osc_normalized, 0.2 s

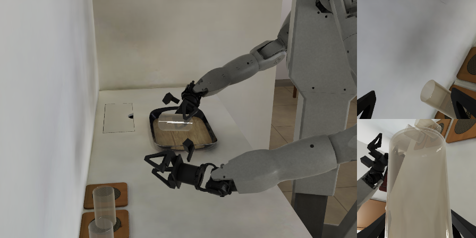R 519 57 187, 9 95 -29, 48 -29 -83, 65. L 540 455 211, 98 -20 5, -8 -58 -81, 89. Base. Camera 267 1529 813, 16 -91 -38, -98 -18 0

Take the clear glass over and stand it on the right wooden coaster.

[-0.042, 0.126, 0.002, 0.080, 0.079, -0.004, -0.10, -0.024, -0.140, 0.058, 0.175, -0.079, -0.110, -1.00, 0.000, 0.000, 0.000]
